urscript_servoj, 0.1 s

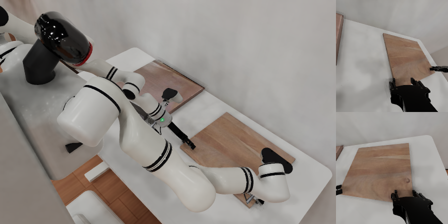R joints 18 93 -62 -39 51 68 -43, 360 -463 26, 35 17 -92, -1 -98 -18, 59. L joints -68 -128 146 41 -51 -24 -59, 377 -167 36, 33 -54 -78, -30 -84 45, 59. Camera -174 -562 894, 52 47 -71, 68 -73 1
servoj([0.3222, 1.6245, -1.0814, -0.6744, 0.8931, 1.1802, -0.7437]) # right
rq_move(0) # right
servoj([-1.1843, -2.2317, 2.5564, 0.7241, -0.8839, -0.4182, -1.0299]) # left
rq_move(0) # left

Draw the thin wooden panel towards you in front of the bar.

servoj([0.2821, 1.6487, -1.0899, -0.7679, 0.8935, 1.2401, -0.6996]) # right
servoj([-1.1549, -2.2194, 2.5499, 0.8222, -0.7949, -0.4665, -1.1232]) # left
